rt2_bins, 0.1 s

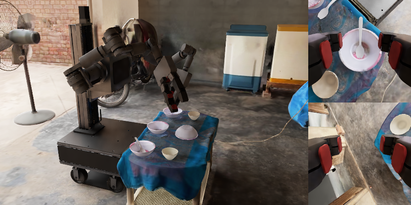R 585 -280 339, 53 -48 -70, -54 44 -72, 106. L 364 302 117, -31 -31 -90, -67 74 -3, 106. Camera 941 -1677 878, -32 88 -34, 94 34 0

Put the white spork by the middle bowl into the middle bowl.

0 128 128 128 128 128 128 0 128 127 132 128 128 128 1
